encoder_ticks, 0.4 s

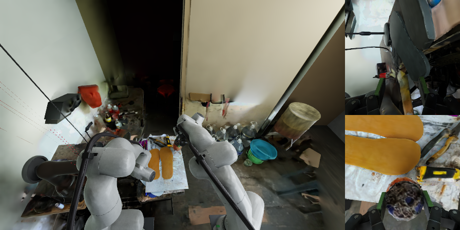R joints 52 38 -42 -103 64 113 -125, 583 -18 117, -14 50 -85, 96 27 0, 59. L joints 2 15 -10 -156 109 114 -83, 422 437 78, 46 80 -39, -12 -38 -92, 56. Camera -114 42 1160, 71 -2 -71, -3 -100 -1
2643,2485,1571,881,2777,3333,626,59,2066,2222,1938,277,3287,3343,1102,56

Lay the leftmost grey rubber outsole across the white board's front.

2643,2485,1571,881,2777,3333,626,20,2068,2288,1949,310,3305,3326,1077,56
